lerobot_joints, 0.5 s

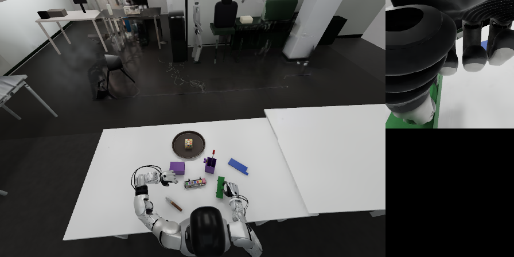R joints 23 -31 12 -36 -43 32 12, 265 -156 47, 35 48 -80, -93 28 -24, 19, tips -6 -84 130, -7 -116 130, 4 -79 86, 19 -84 84, 33 -87 74. L joints -49 56 -29 38 36 -83 -24, 285 167 121, -1 -1 -100, 26 -97 1, 32, tips -13 74 135, -14 119 134, -1 79 85, 14 83 83, 28 83 77. Camera -73 42 1062, 64 -2 -77, -6 -100 -2
{"right_j1.pos": 23.1, "right_j2.pos": -30.8, "right_j3.pos": 12.0, "right_j4.pos": -36.3, "right_j5.pos": -43.5, "right_j6.pos": 32.4, "right_j7.pos": 11.7, "right_grip.pos": 23, "right_thumb_x.pos": -5.8, "right_thumb_y.pos": -84.1, "right_thumb_z.pos": 129.6, "right_index_x.pos": -7.4, "right_index_y.pos": -116.2, "right_index_z.pos": 129.9, "right_middle_x.pos": 3.8, "right_middle_y.pos": -79.4, "right_middle_z.pos": 85.9, "right_ring_x.pos": 18.6, "right_ring_y.pos": -83.6, "right_ring_z.pos": 83.7, "right_little_x.pos": 33.3, "right_little_y.pos": -87.4, "right_little_z.pos": 73.7, "left_j1.pos": -48.8, "left_j2.pos": 56.3, "left_j3.pos": -29.2, "left_j4.pos": 38.4, "left_j5.pos": 35.7, "left_j6.pos": -82.9, "left_j7.pos": -24.0, "left_grip.pos": 37, "left_thumb_x.pos": -12.8, "left_thumb_y.pos": 74.1, "left_thumb_z.pos": 135.3, "left_index_x.pos": -14.2, "left_index_y.pos": 119.4, "left_index_z.pos": 134.4, "left_middle_x.pos": -1.0, "left_middle_y.pos": 79.2, "left_middle_z.pos": 85.1, "left_ring_x.pos": 13.9, "left_ring_y.pos": 82.6, "left_ring_z.pos": 83.2, "left_little_x.pos": 28.3, "left_little_y.pos": 82.8, "left_little_z.pos": 76.7}

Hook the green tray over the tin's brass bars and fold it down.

{"right_j1.pos": 21.6, "right_j2.pos": -36.0, "right_j3.pos": 22.3, "right_j4.pos": -35.9, "right_j5.pos": -59.3, "right_j6.pos": 25.5, "right_j7.pos": 5.1, "right_grip.pos": 0, "right_thumb_x.pos": -5.8, "right_thumb_y.pos": -84.1, "right_thumb_z.pos": 129.6, "right_index_x.pos": -7.4, "right_index_y.pos": -116.0, "right_index_z.pos": 129.9, "right_middle_x.pos": 3.8, "right_middle_y.pos": -79.4, "right_middle_z.pos": 86.0, "right_ring_x.pos": 18.6, "right_ring_y.pos": -83.6, "right_ring_z.pos": 83.9, "right_little_x.pos": 33.3, "right_little_y.pos": -87.4, "right_little_z.pos": 73.7, "left_j1.pos": -48.8, "left_j2.pos": 56.3, "left_j3.pos": -29.2, "left_j4.pos": 38.4, "left_j5.pos": 35.7, "left_j6.pos": -82.9, "left_j7.pos": -24.0, "left_grip.pos": 41, "left_thumb_x.pos": -12.7, "left_thumb_y.pos": 74.7, "left_thumb_z.pos": 135.1, "left_index_x.pos": -14.1, "left_index_y.pos": 118.7, "left_index_z.pos": 134.3, "left_middle_x.pos": -1.0, "left_middle_y.pos": 79.2, "left_middle_z.pos": 85.1, "left_ring_x.pos": 13.9, "left_ring_y.pos": 82.6, "left_ring_z.pos": 83.3, "left_little_x.pos": 28.3, "left_little_y.pos": 82.8, "left_little_z.pos": 76.7}
